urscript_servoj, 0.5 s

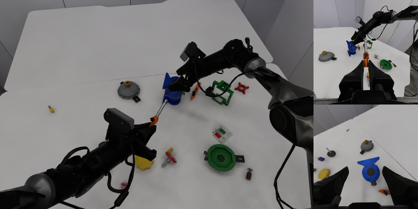R joints 8 139 -120 49 60 -71, 534 -79 131, 23 72 -66, 88 -45 -17, 89. L joints -38 88 -34 20 -32 -22, 313 30 189, 63 -70 -34, -69 -70 16, 9. Camera 14 44 688, 60 -6 -80, -10 -99 0
servoj([0.1311, 2.4239, -2.0929, 0.8629, 1.0496, -1.2352]) # right
rq_move(27) # right
servoj([-0.6633, 1.5392, -0.5925, 0.3507, -0.5649, -0.3783]) # left
rq_move(231) # left

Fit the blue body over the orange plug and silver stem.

servoj([0.1147, 2.4867, -2.1306, 0.8277, 1.0447, -1.4114]) # right
rq_move(25) # right
rq_move(255) # left
